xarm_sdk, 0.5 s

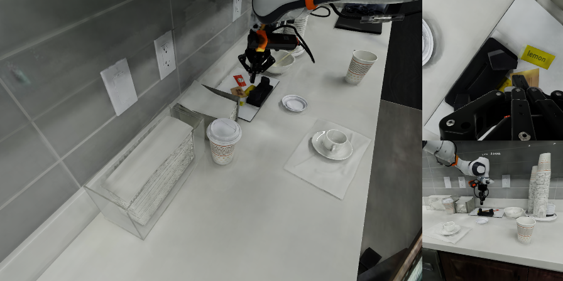R 739 19 95, -3 12 -99, 57 82 8, 0. Camera 271 601 576, 51 -43 -74, -64 -77 1
arm.set_servo_cartesian([738.5, 19.0, 95.3, 175.4, -5.6, 145.8])
arm.set_gripper_position(0)

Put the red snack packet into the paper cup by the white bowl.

arm.set_servo_cartesian([772.9, -2.8, 85.7, 177.9, 7.5, 149.2])
arm.set_gripper_position(388)
